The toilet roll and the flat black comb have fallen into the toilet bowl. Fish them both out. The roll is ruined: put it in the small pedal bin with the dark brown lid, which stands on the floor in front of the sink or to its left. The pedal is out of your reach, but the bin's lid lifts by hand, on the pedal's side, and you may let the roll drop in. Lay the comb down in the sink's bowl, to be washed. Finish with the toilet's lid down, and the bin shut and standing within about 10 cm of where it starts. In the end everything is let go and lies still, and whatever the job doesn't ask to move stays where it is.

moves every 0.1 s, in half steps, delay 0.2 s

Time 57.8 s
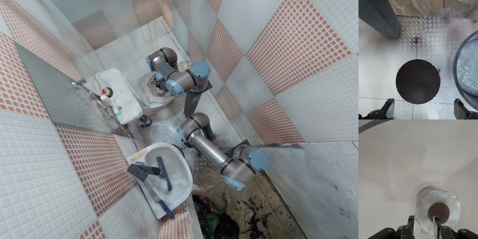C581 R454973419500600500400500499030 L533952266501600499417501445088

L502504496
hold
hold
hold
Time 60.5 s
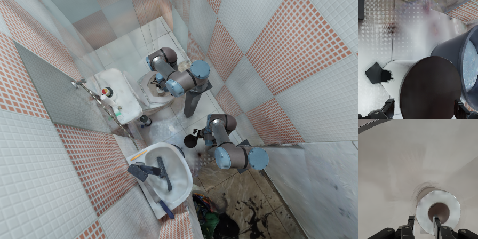C581 R454973419500600500400500499030 L544990275458587473427450453088

hold
L500512500500498500492
L500524500500498500492
L500536500500498500492
L498532499
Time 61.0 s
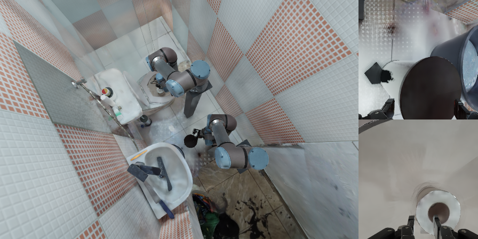C581 R454973419500600500400500499030 L544991275458586473427450453088

L498534499500498500490
L498538499500496500491
L500542500500496500491
L500534500
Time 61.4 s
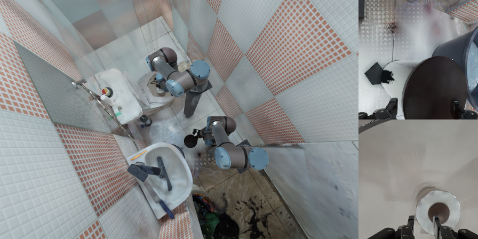C581 R454973419500600500400500499030 L544995275458586472428450453079

L496526498
L494516495
L488510492
L485506491
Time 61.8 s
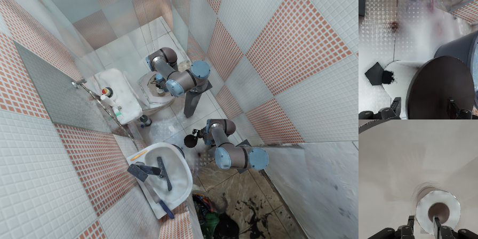C581 R454973419500600500400500499030 L544999275458586472428450452070

L481504489
L482502487
L485490491
L490480493
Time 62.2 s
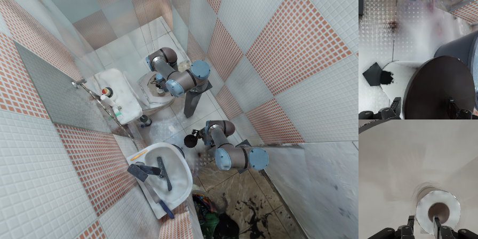C581 R454973419500600500400500499030 L543999274459586471428450452070

L493470497
L496460500
L496456500
L496454500
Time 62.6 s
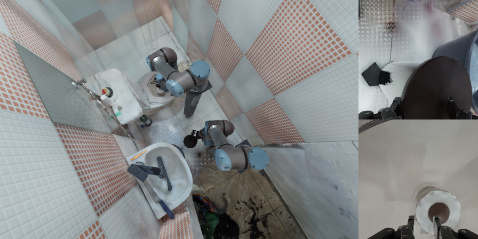C581 R454973419500600500400500499030 L541998273459586471428450452070

L494454499
L492454498
L490456498
L489456495
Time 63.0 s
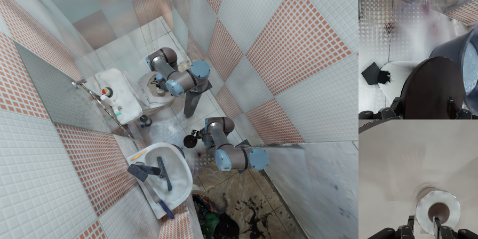C581 R454973419500600500400500499030 L541993273459586471428450452070

L489462495
L491466496
L494488499
L498508504
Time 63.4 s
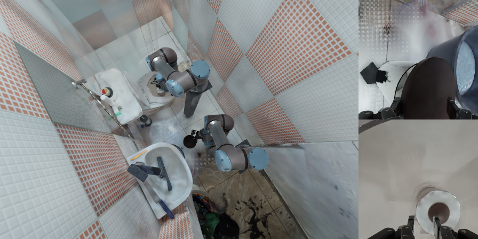C581 R454973419500600500400500499030 L540988272459586471428450452070

L500514504
L497526501
L494532495
L493530497
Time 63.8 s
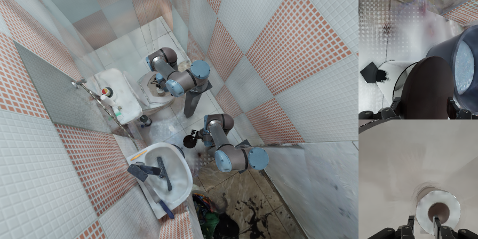C581 R454973419500600500400500499030 L540988272459586471428450452070

L490516493
L488502492
L486486491
L485472491
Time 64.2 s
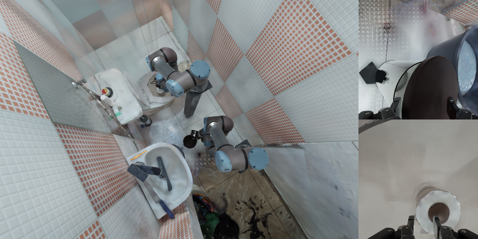C581 R454973419500600500400500499030 L539991272459586472428450452070

L485462491
L484460492
L483458490
L482458492
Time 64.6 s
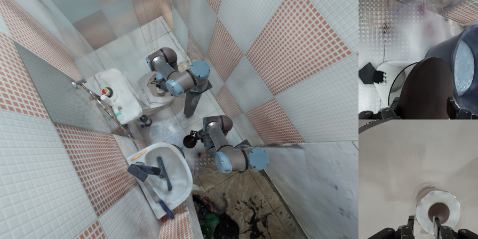C581 R454973419500600500400500499030 L537988270459586471428450452070

L480456491
L482460492
L480460491
L479460488
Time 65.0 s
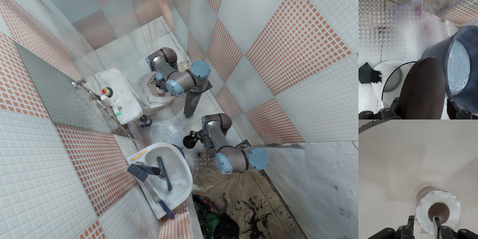C581 R454973419500600500400500499030 L536983269459586471428450452070

L477460487
L477462487
L475464486
L474464486
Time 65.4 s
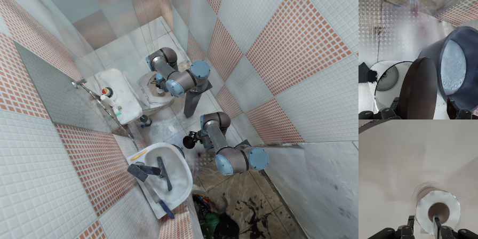C581 R454973419500600500400500499030 L533979268459586471428450452070

L472464485
L474466486
L472466485
L470468484
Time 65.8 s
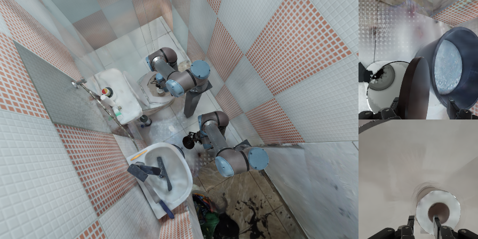C581 R454973419500600500400500499030 L530975266459586471428450452070

L469468481
L471472482
L487484494502500501480
L502496505502500501480
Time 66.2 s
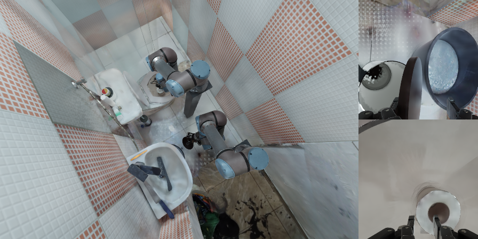C581 R454973419500600500400500499030 L527971264459586471428450452070

L517508515502500501480
L526514521
L524514515
L517510510500500500480
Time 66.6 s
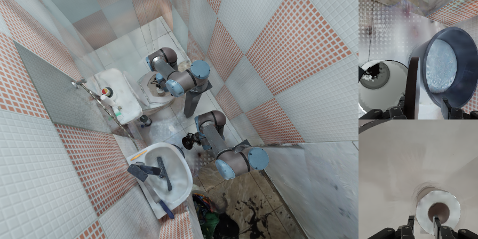C581 R454973419500600500400500499030 L527970264458586472428450451052

L510506507500500500480
L505504504500500500480
L503502503
hold
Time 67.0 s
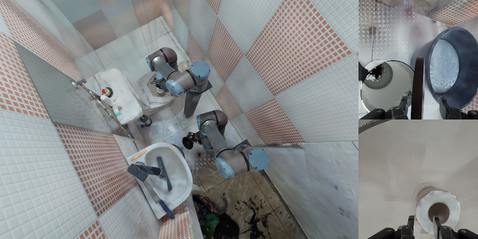C581 R454973419500600500400500499030 L529971265458586472429450451042

hold
hold
hold
hold
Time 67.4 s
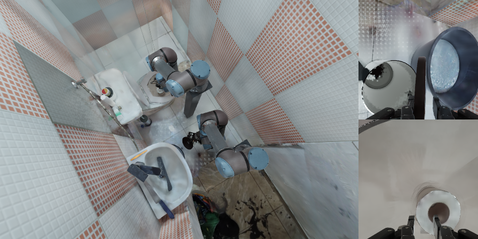C581 R454973419500600500400500499030 L529971265458586472429450451030

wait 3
L500500500500500500470
L500500500500500500470
L500500500500500500470
hold
L500500500500500500485
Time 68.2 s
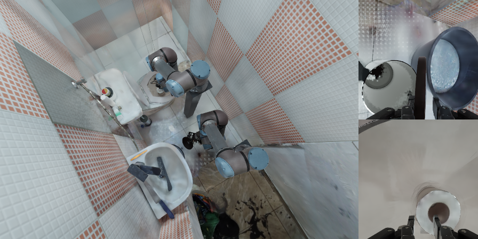C581 R454973419500600500400500499030 L529971265458586472429450451023

L500500500500500500485
L500500500500500500485
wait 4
L492496494506500492490
L484490488510500483490
L475486482516500474490
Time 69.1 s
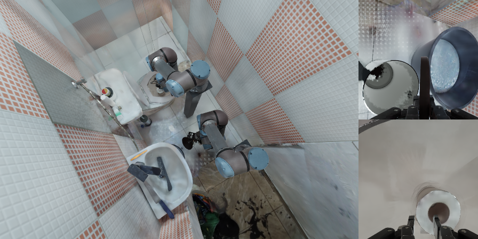C581 R454973419500600500400500499030 L529971265458587472428450451016

L478488485515500476490
L474488484519500473490
L473488483520500472490
L470488479521500470490
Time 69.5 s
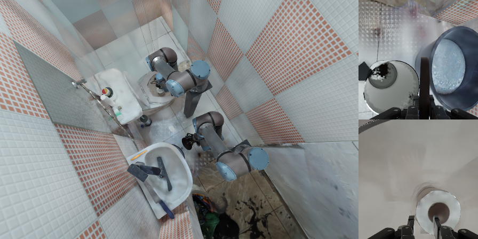C581 R454973419500600500400500499030 L527970264466591476425458449016

L474490484518500475490
L473492481519500473490
L473492481518500475490
L473494481519500473490
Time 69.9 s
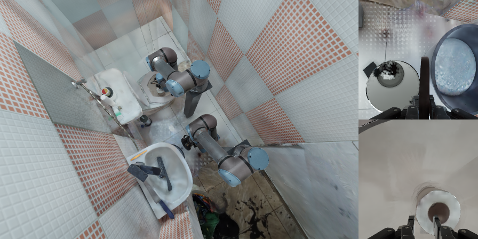C581 R454973419500600500400500499030 L524969262476596484421471446017

L473494481519500473490
L481496484514500480533
L487498490509500486533
L494500495504500491533
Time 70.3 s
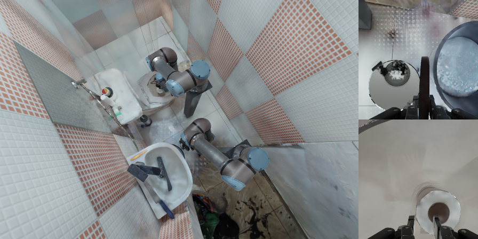C581 R454973419500600500400500499030 L520968259486599491418484445017

L499500497502500496533
L496498500501500498522
L497498503500500500506
hold
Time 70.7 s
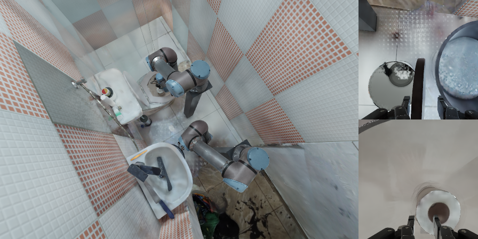C581 R454973419500600500400500499030 L520968258491599494418489444047

hold
hold
hold
hold
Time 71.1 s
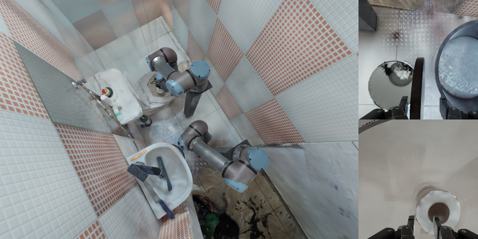C581 R454973419500600500400500499030 L519968259491599494418489444050

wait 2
L503488499
L503476499
L502466501
L503458503
L503454503
L503452503
L501462503
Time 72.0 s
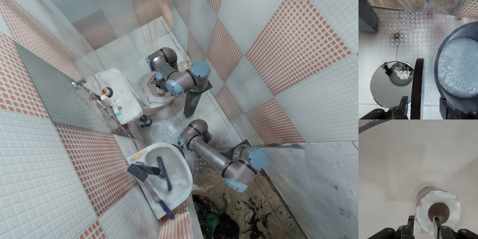C581 R454973419500600500400500499030 L520964258491599493418489444050

L501474503
L499484502
L499492502
L499496502
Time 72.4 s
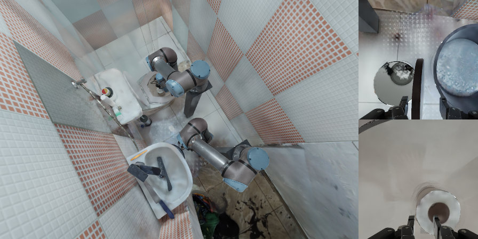C581 R454973419500600500400500499030 L520960259491599493418489444050

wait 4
L499500506
L498500523500506504500
L497500549500512509500
L496500584501520518500
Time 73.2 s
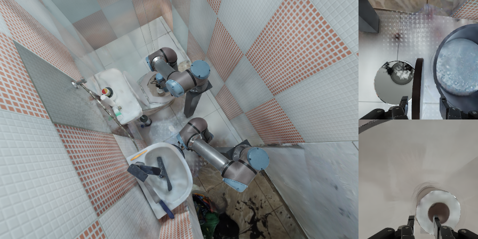C581 R454973419500600500400500499030 L520959259491599494418489444050

L501498617502528525500
L510496650504536530500
L523492683507542536500
L543488707512546541500
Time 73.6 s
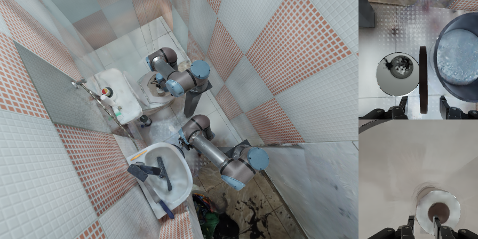C581 R454973419500600500400500499030 L519959268484599495415484451050

L567482727518548542500
L592476739525550542500
L618470740530552540500
L599474680524540529500
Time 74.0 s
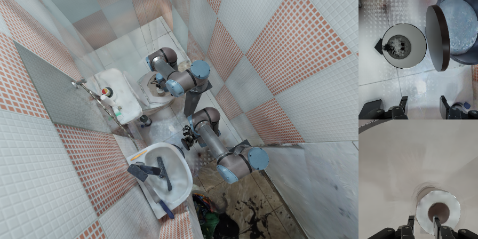C581 R454973419500600500400500499030 L523957292468595503410471466050

L618470674528540526500
L634468663531538523500
L655464665536540523500
L668460655537540519500
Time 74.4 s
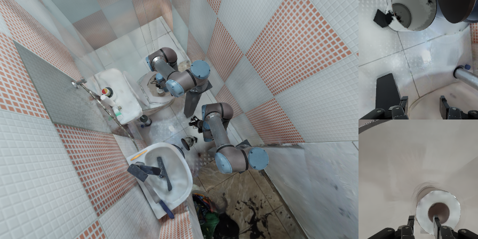C581 R454973419500600500400500499030 L536954318458588521410462479050

L670460636537538515500
L659462613534534512500
L637468585528528506500
L603478559521522503500
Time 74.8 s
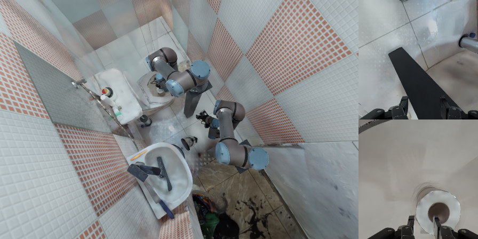C581 R454973419500600500400500499030 L555949337455580541411456488050

L567486536514514502500
L538492518508508502500
L518498508
L508500502
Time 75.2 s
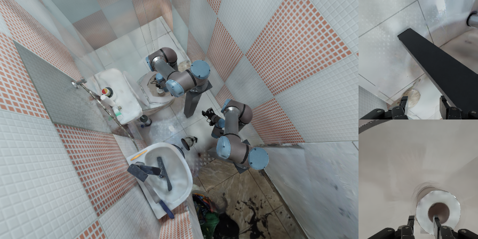C581 R454973419500600500400500499030 L568946346459574553411455492050

hold
hold
hold
hold
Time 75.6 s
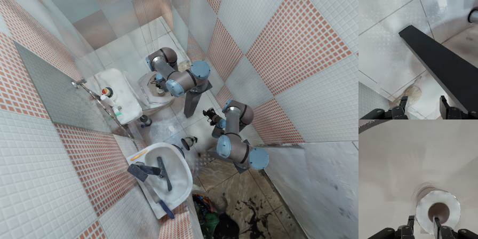C581 R454973419500600500400500499030 L570945346459573554411455493050

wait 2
R500512500500500500519
R500524500500500500519
R501536498500500500519
R502544496500500500519
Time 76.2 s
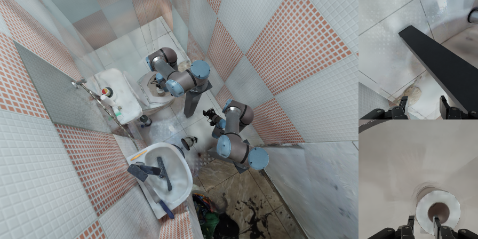C581 R454973419500600500400500499030 L570946346459573554411455493050

R502548496500500500510
R502550496
R502540496
R502540496
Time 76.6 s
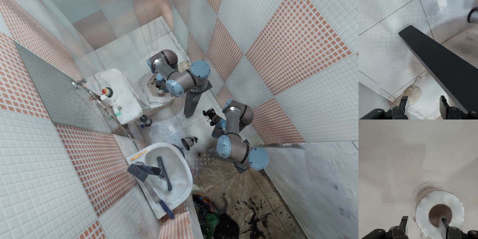C581 R454978419500600500400500499049 L570946346459573554411455493050

R502540496
R501542498
R501544498
R501542498
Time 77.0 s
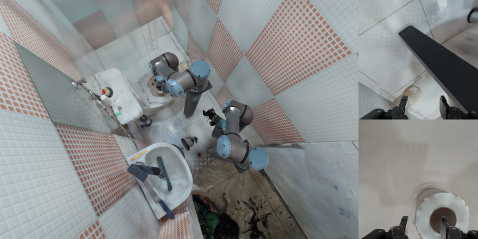C581 R454983419500600500400500499049 L570946346459573554411455493050

R501540498
R502538496
R502534496
R502530496
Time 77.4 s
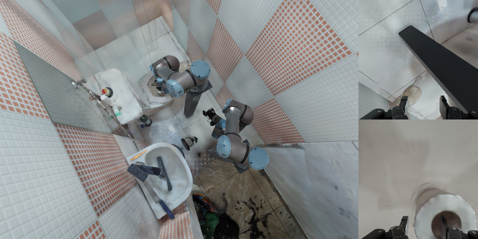C581 R454988419500600500400500499049 L570946346459573554411455493050

R501526498
R501520498500500500460
R501514498500500500460
R501508498500500500460
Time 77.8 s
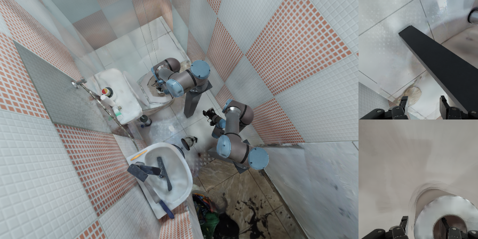C581 R454991419500600500400500499049 L570946346459573554411455493050

R501504498
R501502498500500500460
R502502496498500499468
R502502496498500499470
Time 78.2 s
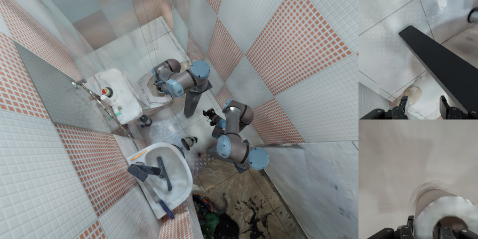C581 R454993419500600500400500499031 L570946346459573554411455493050

R501500498498500499470
R501500498500500500470
hold
hold
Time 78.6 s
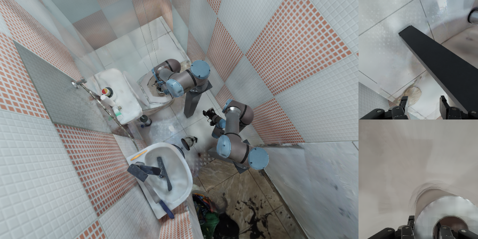C581 R454993419500600500400500499030 L570946346459573554411455493050

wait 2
R501488498
R501476498
R501464498
R500456500
R498462504
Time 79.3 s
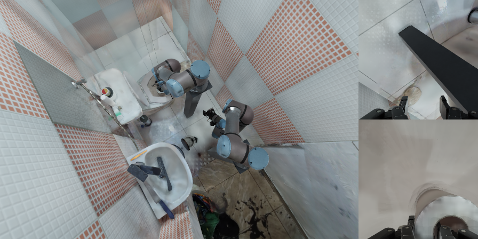C581 R454992419500600500400500499030 L570946346459573554411455493050

R497472507
R497482507
R497488507
R495492506
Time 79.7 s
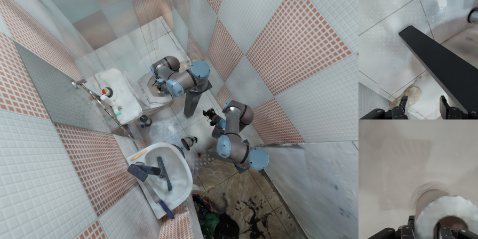C581 R455988418500600500400500499030 L570946346459573554411455493050

R495494506
R496496505
R498498504
R499498502
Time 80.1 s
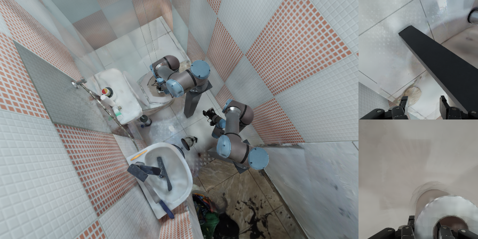C581 R454987418500600500400500499030 L570946346459573554411455493050

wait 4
R500498500
R500486500496500498490
R499468497
R499444497493500497490
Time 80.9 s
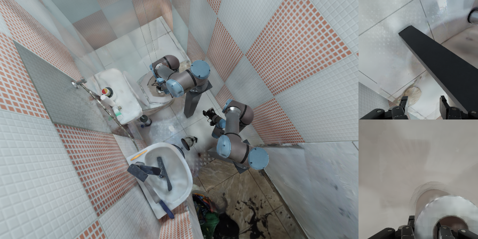C581 R454987419500600500400500499030 L570946346459573554411455493050

R501418494488500497490
R503388488486500496490
R507360481485500495490
R511334472483500494490
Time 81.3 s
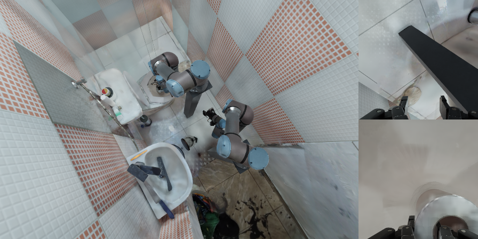C581 R454981418501600497400501499030 L570946346459573554411455493050

R518310462482500492490
R525288450480500491490
R530270439480502491490
R538258427479502493490
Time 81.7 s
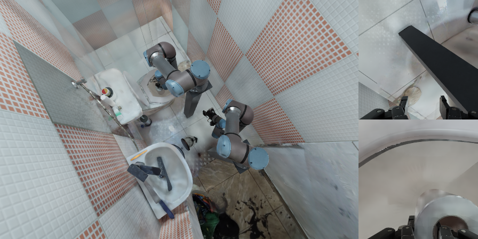C581 R455962416504599490400504498030 L570946346459573554411455493050

R545254417479502493490
R537310434485502495490
R539316430485502495490
R540322428485500495490
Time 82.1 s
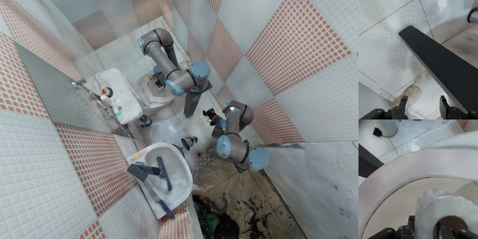C581 R459934408507598482400507498030 L570946346459573554411455493050

R542322423485500493490
R542330424487500494490
R538352432489500495490
R529388447493500497490
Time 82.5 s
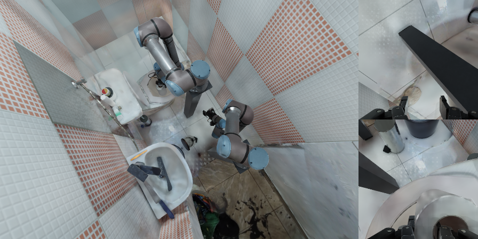C581 R464913399510597476400509498030 L570946346459573554411455493050

R519426465
R512458479
R505478489
R503490495
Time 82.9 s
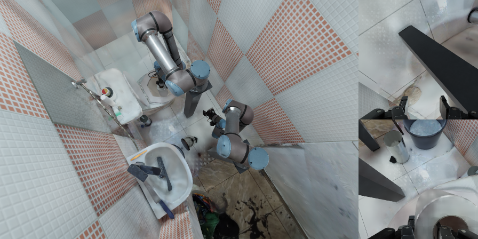C581 R468898392511595472401511498030 L570946346459573554411455493050

R501496498
hold
hold
hold
